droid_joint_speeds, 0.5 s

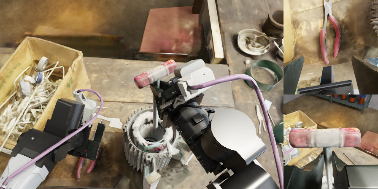R joints 36 57 72 -17 4 -2, 280 -40 425, 84 54 -2, 54 -84 3, 14. L joints -17 65 54 -52 -2 -3, 230 165 143, 44 -10 -89, -23 -97 -1, 85. Camera 30 -11 839, 48 0 -88, 4 -100 2

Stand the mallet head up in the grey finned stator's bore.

[-0.01, 0.00, 0.01, 0.00, -0.01, 0.01, 1.00, 0.00, 0.00, 0.01, 0.00, 0.00, 0.00, 0.02]
